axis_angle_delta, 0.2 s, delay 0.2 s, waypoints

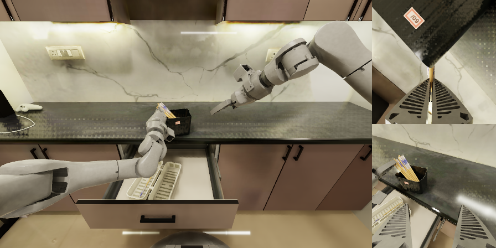R 510 -146 213, 61 34 -72, 49 -87 0, 119. L 632 176 158, 99 10 2, -5 69 -72, 3. Base. Camera -121 24 503, 86 0 -50, 1 -100 0

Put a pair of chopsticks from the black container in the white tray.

right position: 0.0 0.0 0.0; rotation: -0.37 -0.61 -0.70 0.1
left position: 0.0 4.0 5.0; rotation: -0.48 -0.56 -0.67 0.4; gripper: 0.0
base: -0.1 0.0 0.1
